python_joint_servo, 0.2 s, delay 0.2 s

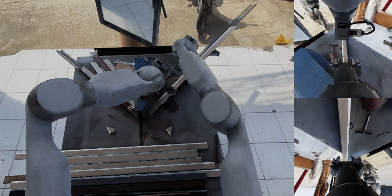R joints -152 -91 80 17 -7 17 -61, 817 -249 47, 44 -41 -80, 68 73 0, 54. L joints 135 80 -81 -73 -125 29 -9, 647 -95 49, 39 -38 -84, -69 -72 1, 55. Camera 119 18 875, 49 1 -87, 2 -100 0
right.servo_j([-2.656, -1.581, 1.391, 0.304, -0.127, 0.290, -1.069])
right.gripper.move(0.054)
left.servo_j([2.356, 1.398, -1.410, -1.272, -2.184, 0.503, -0.155])
left.gripper.move(0.055)

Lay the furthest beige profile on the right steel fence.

right.servo_j([-2.589, -1.547, 1.399, 0.412, -0.115, 0.256, -1.108])
right.gripper.move(0.055)
left.servo_j([2.307, 1.371, -1.418, -1.315, -2.203, 0.529, -0.165])
